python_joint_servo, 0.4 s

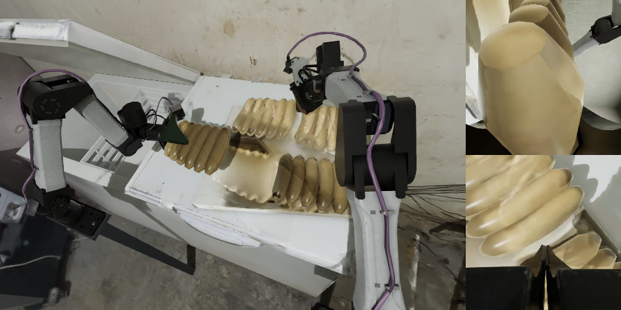R joints 19 145 121 -27 -28 -29, 553 -139 396, 37 63 -68, 86 -51 -1, 0. L joints -15 129 40 79 64 -82, 305 143 424, 18 -98 -8, 3 -7 100, 39. Camera -10 -260 980, 46 36 -81, 38 -91 -19
right.servo_j([0.333, 2.534, 2.118, -0.473, -0.494, -0.515])
right.gripper.move(0.000)
left.servo_j([-0.268, 2.247, 0.690, 1.371, 1.124, -1.425])
left.gripper.move(0.039)

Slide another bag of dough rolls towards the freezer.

right.servo_j([0.333, 2.546, 2.115, -0.464, -0.477, -0.504])
left.servo_j([-0.268, 2.257, 0.689, 1.387, 1.096, -1.424])
left.gripper.move(0.000)
